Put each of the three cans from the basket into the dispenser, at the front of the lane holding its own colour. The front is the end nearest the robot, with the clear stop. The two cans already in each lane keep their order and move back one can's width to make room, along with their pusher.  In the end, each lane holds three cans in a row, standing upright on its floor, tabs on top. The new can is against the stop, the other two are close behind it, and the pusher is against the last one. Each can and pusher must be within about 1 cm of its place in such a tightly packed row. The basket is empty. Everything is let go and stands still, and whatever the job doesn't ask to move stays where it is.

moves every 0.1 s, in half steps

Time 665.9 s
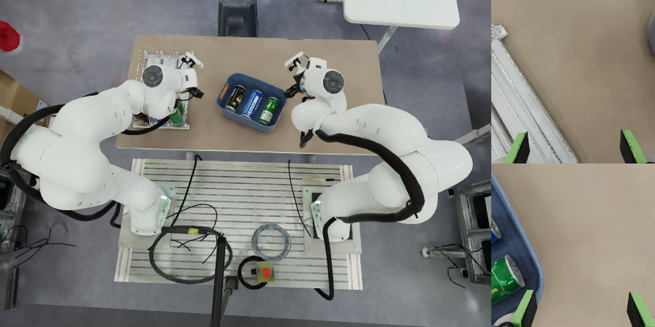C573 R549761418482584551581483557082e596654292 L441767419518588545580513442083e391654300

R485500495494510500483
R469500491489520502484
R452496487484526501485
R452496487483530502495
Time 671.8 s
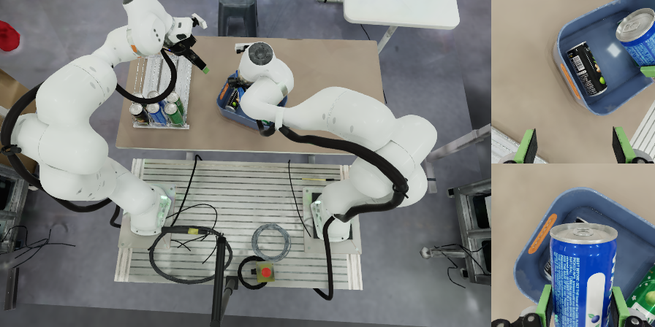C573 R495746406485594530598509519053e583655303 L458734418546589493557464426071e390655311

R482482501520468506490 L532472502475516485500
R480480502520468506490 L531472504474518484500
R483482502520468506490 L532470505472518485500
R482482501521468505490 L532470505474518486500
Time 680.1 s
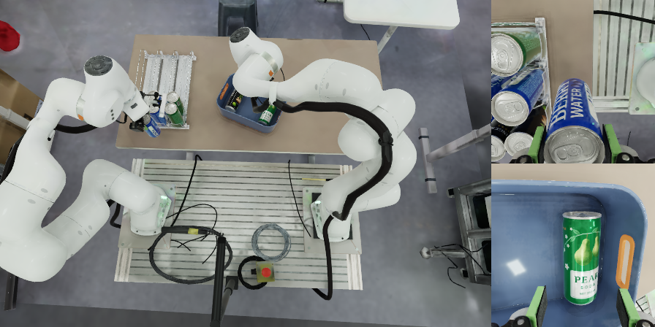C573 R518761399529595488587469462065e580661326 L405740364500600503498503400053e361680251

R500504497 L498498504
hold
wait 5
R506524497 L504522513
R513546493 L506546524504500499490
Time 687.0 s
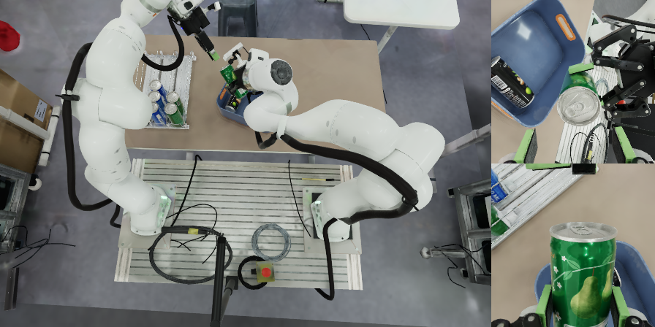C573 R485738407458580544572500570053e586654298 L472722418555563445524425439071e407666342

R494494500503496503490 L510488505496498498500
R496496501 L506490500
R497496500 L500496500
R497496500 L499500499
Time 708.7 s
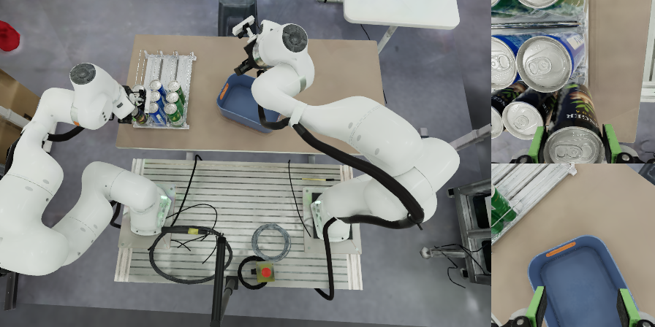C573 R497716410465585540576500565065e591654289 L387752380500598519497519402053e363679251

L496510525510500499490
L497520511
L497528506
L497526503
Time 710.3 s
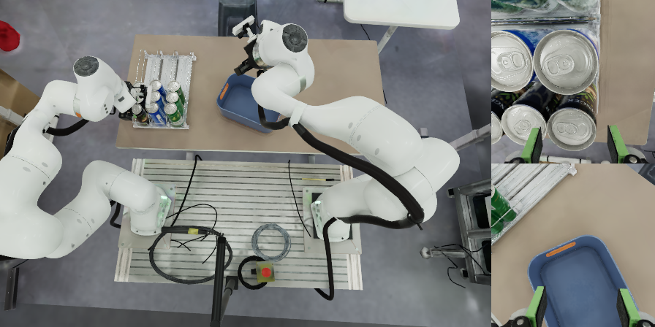C573 R497716410465585540576500565065e591654289 L386755385500599514497514401062e362673259

L502418496497500500508
L502402496
L502410496
L503430494
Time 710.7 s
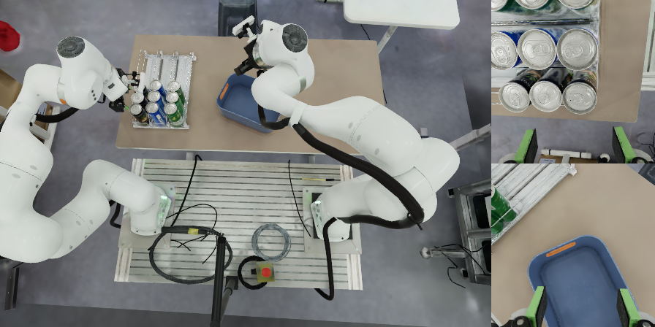C573 R497716410465585540576500565065e591654289 L387735385500599514497514401070e361673258

L500470494
L502492496
L502506496
L501504499
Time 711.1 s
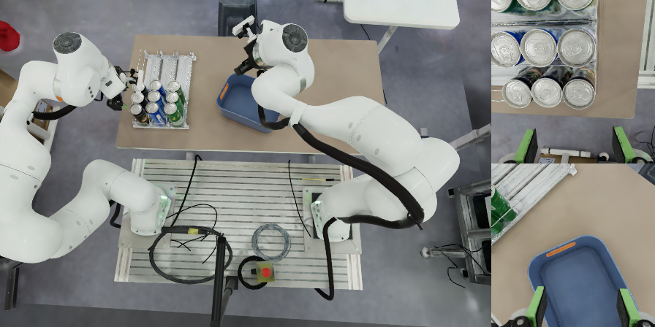C573 R497716410465585540576500565065e591654289 L387733384499599513497513401070e361673259

hold
hold
hold
hold
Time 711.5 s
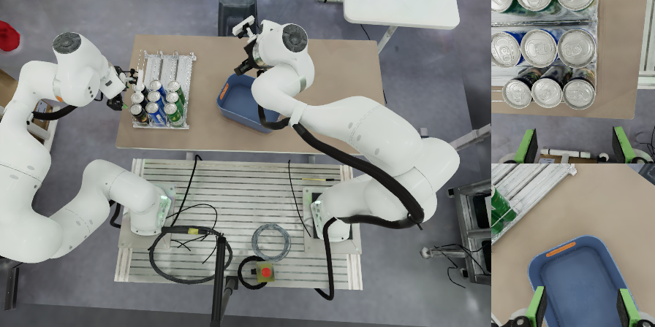C573 R497716410465585540576500565065e591654289 L387733384500599513497513401070e361673259

hold
hold
hold
hold
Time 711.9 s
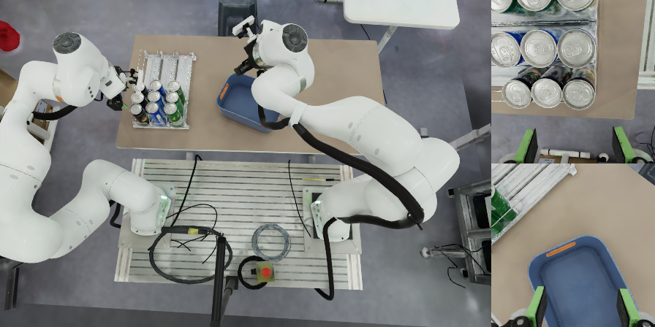C573 R497716410465585540576500565065e591654289 L387733384500599513497513401070e361673259

hold
hold
hold
hold
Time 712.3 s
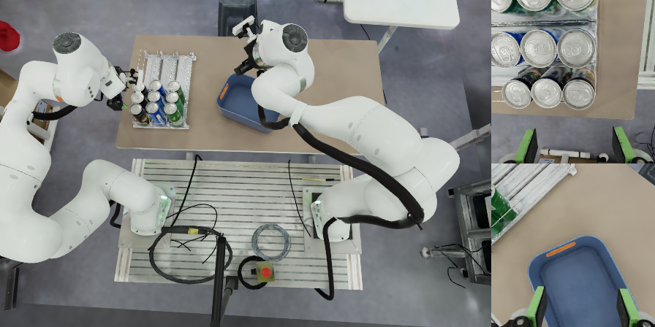C573 R497716410465585540576500565065e591654289 L387733384500599513497513401070e361673259

done
